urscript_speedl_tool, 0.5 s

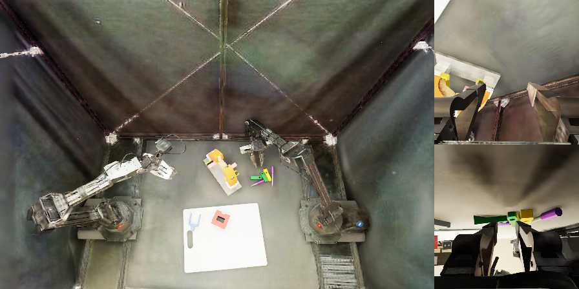R 209 1214 478, 20 58 -79, 98 -5 22, 22. L -211 1053 399, 36 88 31, -81 13 57, 56. Camera 1247, 0 90 44, 100 0 0

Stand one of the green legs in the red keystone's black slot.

speedl(in_tool([0.016, -0.001, 0.011, -0.25, -0.04, -0.22]), a=5) # right
rq_move(158) # right
speedl(in_tool([0.040, 0.041, -0.009, 0.00, -0.17, 0.27]), a=5) # left
rq_move(0) # left
